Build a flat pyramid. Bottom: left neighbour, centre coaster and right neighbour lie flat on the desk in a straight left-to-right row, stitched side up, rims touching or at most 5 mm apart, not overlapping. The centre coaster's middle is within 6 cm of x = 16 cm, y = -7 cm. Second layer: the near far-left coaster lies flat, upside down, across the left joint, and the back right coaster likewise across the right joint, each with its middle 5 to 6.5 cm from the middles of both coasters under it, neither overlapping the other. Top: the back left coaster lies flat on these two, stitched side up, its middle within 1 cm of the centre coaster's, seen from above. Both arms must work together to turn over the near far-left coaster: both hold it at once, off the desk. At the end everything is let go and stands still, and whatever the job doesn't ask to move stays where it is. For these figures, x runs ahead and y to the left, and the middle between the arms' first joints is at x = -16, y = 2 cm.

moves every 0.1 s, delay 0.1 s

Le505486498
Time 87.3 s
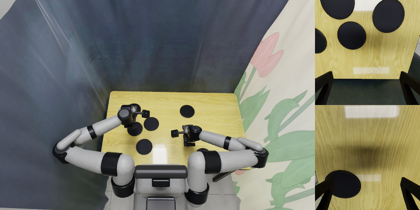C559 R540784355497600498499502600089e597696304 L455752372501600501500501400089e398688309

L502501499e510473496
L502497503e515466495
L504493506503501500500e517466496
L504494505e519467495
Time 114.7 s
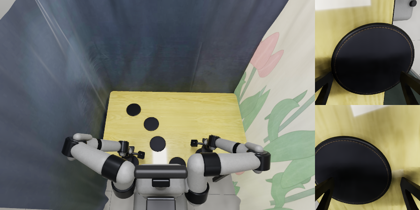C559 R571811342496599490525510596089e597692299 L445811328499598483494483402090e405690313

R495500473
R496500471
R496500471
R496499473
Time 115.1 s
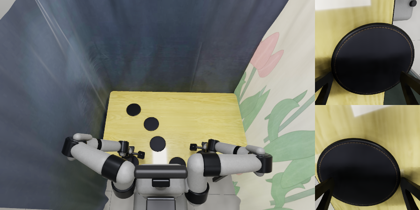C559 R569812334496600491525510596089e597691296 L445811328499598483494483402090e405690313

R497499478
R499500484
R500500487
R499500486
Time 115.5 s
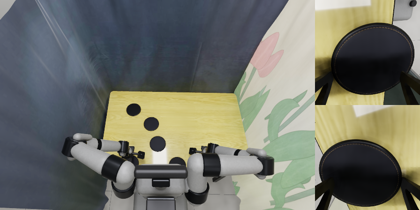C559 R568811328496599490525510596089e597690294 L445811328499598483494483402090e405690313

R500499490
R500499494
R501500496
R501500496
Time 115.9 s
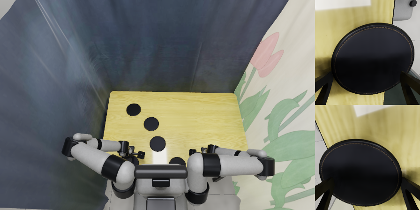C559 R567811326496599490526511596089e597690293 L445811328499598483494483402090e405690313

R501500496
R501500496
R500500496
R500500497
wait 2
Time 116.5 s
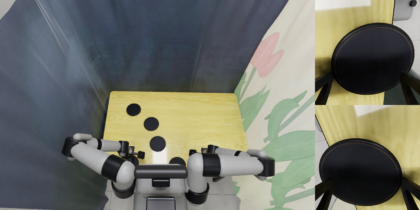C559 R567811325496599490526511596089e597690293 L445811328499598483494483402090e405690313

hold
hold
R500500497
R499500495
R499500496
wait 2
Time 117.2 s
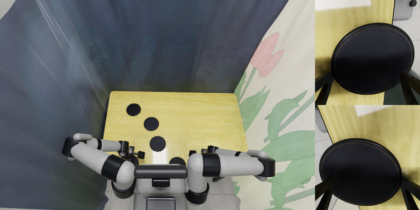C559 R567811323496599489526511596089e597689292 L445811328499598483494483402090e405690313

hold
R501499505
R502498509
R503491509500504503500
R503484508499508506500
R506480502498517511500
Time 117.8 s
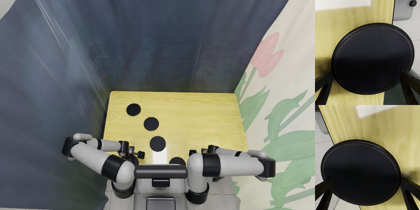C559 R567810324493599488529514595089e597688291 L445811328499598483494483402090e405690313

R507480500497523514500
R509485496496526516500
R510490495496527516500
R509494493496527516492
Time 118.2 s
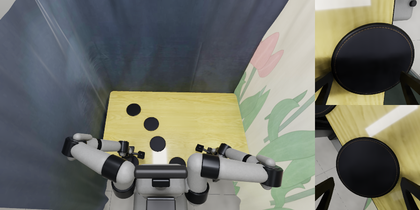C559 R568803323469595490552526581089e597683283 L445811328499598483494483402090e405690313

R507497490495526517492
R507498491496526517490
R508498493496526517495
R508500492496526517491
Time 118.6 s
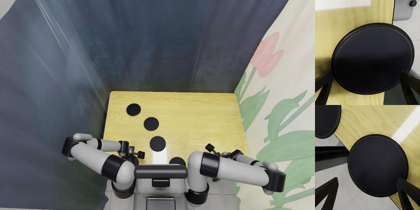C559 R570802320445583500570546555077e597681279 L445811328499598483494483402090e405690313

R507501491496526517494
R506501491495526517491
R507502489495526518494
R508502491496526517491
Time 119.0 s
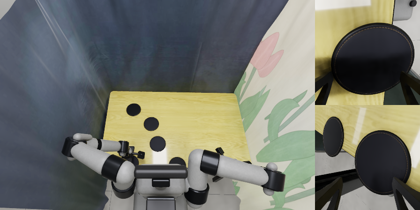C559 R572802317429568519571566525065e598683279 L445811328499598483494483402090e405690313

R508502490496525517494
R506501490496525517491
R507502491496525517494
R506502491496525517491
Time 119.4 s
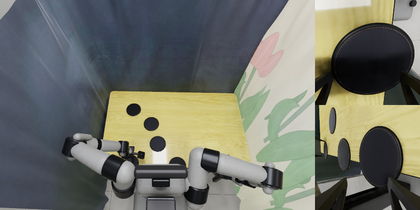C559 R575802313426552543556583496053e599687281 L445811328499598483494483402090e405690313

R506503492496525517494
R504503493497521514493
R503503495498517512500
R502501498499511508500
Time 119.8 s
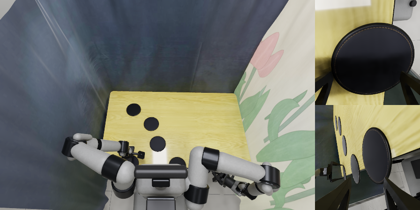C559 R577802310434540564533592476043e600692282 L445811328499598483494483402090e405690313

R501501499499506505500
R501500501500503502500
R501500502
R501500503
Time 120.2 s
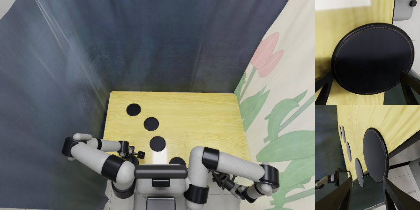C559 R578803308438537569525593472041e600693283 L445811328499598483494483402090e405690313

R501500503
R501500503
R501500502
hold
hold
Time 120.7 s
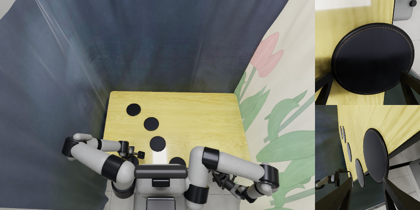C559 R578803309438537569524593472041e600694283 L445811328499598483494483402090e405690313

R500510500
R500519499
R496522501
R492518506
R490511510
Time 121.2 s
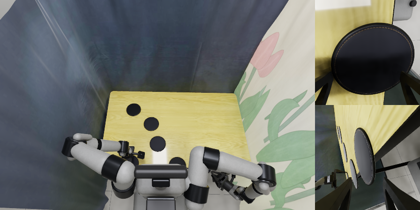C559 R577809308438537569524593472041e601700285 L445811328499598483494483402090e405690313

R490506511
R490503512
R489502514
R492495511501499500487
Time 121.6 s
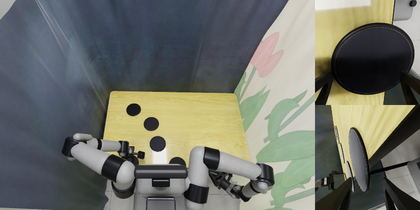C559 R574812310438538568524593471041e601702286 L445811328499598483494483402090e405690313

R497488509501499499487
R499485505501500499481
R502484502500500499488
R500485500499500500479
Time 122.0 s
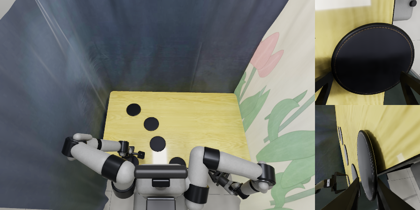C559 R572809314438536569524593473018e601699285 L445811328499598483494483402090e405690313

R500485503500500499486
R499491503
R501497500
R497488506498498498500
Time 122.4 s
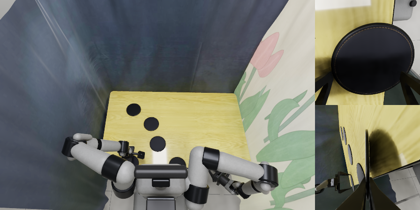C559 R572804315438536569524593473004e600694283 L445811328499598483494483402090e405690313

R494477513498496497497
R486471534497492495497
R482474549496490492497
R477477564498488492497
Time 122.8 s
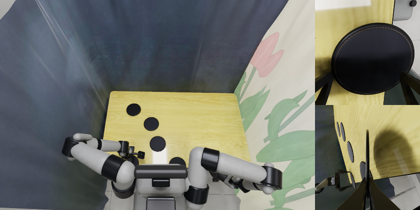C559 R567798321435544562530590468004e599687281 L445811328499598483494483402090e405690313

R476483563497488492497
R474489557495488493497
R471488555496488494497
R478491541497491495497
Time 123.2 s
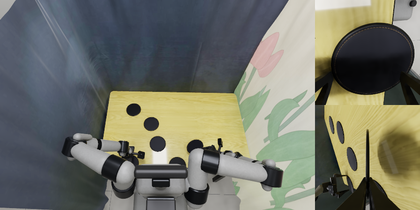C559 R559792345431555548545584469004e599686284 L445811328499598483494483402090e405690313

R485493527498494497497
R495506511498498498497
R501515504e505514505
R500512501e505511502
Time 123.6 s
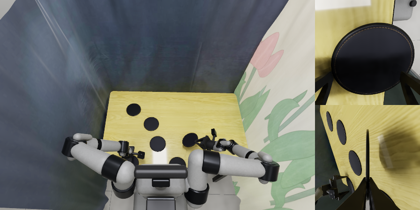C559 R554791356430557542549582470004e599690289 L445811328499598483494483402090e405690313

R499509493
R502506489
R502500498
hold
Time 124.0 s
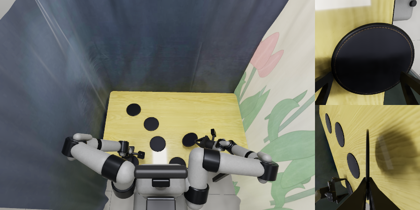C559 R554794356430557542549582470004e601692290 L445811328499598483494483402090e405690313

hold
hold
hold
hold
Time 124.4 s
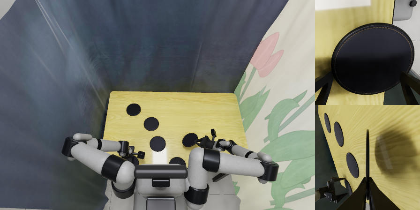C559 R554794355430558542549581470004e601692290 L445811328499598483494483402090e405690313

hold
R500500497
R500499494
R500507495
R500515498
R499513499500500500514
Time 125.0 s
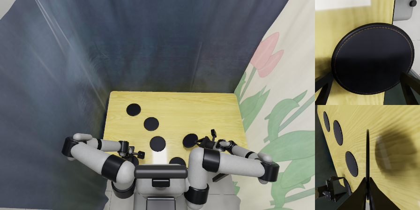C559 R554794354430559541550581470004e600692289 L445811328499598483494483402090e405690313

R498507500500500501509
R499501501501500501507
hold
hold
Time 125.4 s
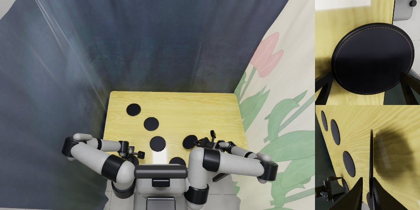C559 R554796354430559541550581470013e601694290 L445811328499598483494483402090e405690313

hold
R502507499498500496510
R503512498496500493510
R504517498494500489520
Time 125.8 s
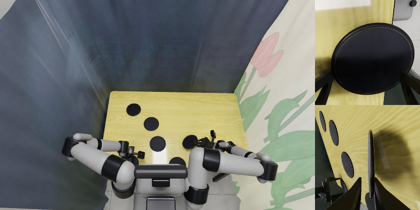C559 R554798354432561540553579469019e601694291 L445811328499598483494483402090e405690313

R503520498493500488516
R501518498493501490517
R499515499495501492510
R511506493497500496505
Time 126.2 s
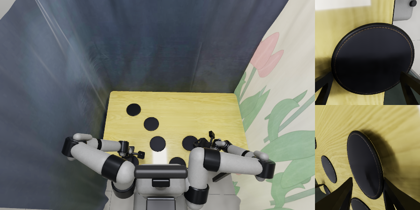C559 R556805353442574535564567463042e601696292 L445811328499598483494483402090e405690313

R521499487
R523488488500495495500
R518479492500489491500
R499476503501478485512
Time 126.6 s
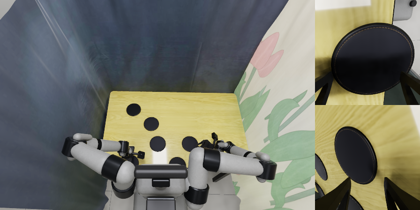C559 R562805348445578530569563464044e601695292 L445811328499598483494483402090e405690313

R488478513503470481512
R477481519504465480515
R473484518504463480509
R468487521505462482512
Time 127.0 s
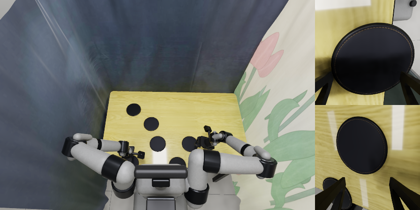C559 R558798351459591510591541500061e599693295 L445811328499598483494483402090e405690313

R463489524505462484508
R455494528506460488510
R450499531506459490506
R447501532505459492509
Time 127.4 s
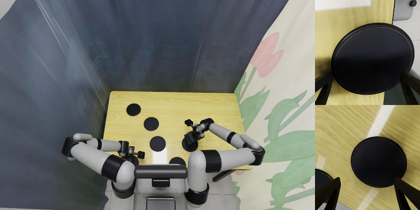C559 R544796360478597499583519552074e594701310 L445811328499598483494483402090e405690313

R445501532505459492506
R445500532505459492509
R446500530505459492506
R450500528504461492506
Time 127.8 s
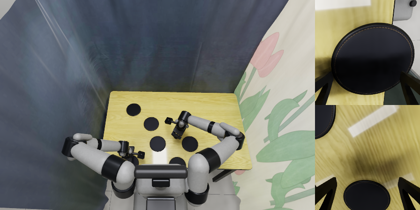C559 R525799372491600496542507591084e580707328 L445811328499598483494483402090e405690313

R452497531505462493500
R456497528504464493500
R460498523503466493500
R463500520502468494500
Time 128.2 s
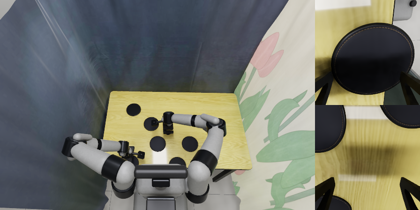C559 R508800382503600498491502600088e561701339 L445811328499598483494483402090e405690313

R463500519502468494500
R464501519502468494500
R464502518502468494500
R465502518502468493500
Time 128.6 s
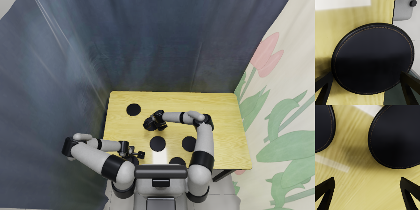C559 R494802390510599504448502586088e546700343 L445811328499598483494483402090e405690313

R465502517501468493500e469510504
R465503516501469494500e470513502
R465506514500471495500
R477515507500480496500
